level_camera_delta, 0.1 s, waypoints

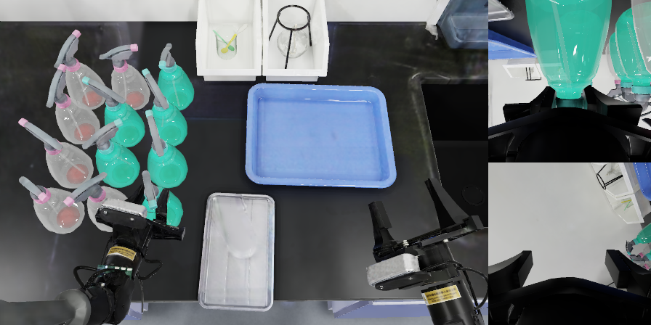R 246 570 217, -23 -4 97, -55 83 -10, 86. L -170 727 284, 20 29 94, -98 -2 21, 31. Camera 860, 1 90 44, 100 -1 0

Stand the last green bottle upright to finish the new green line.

R501500500500500500500 L498499499500499499469
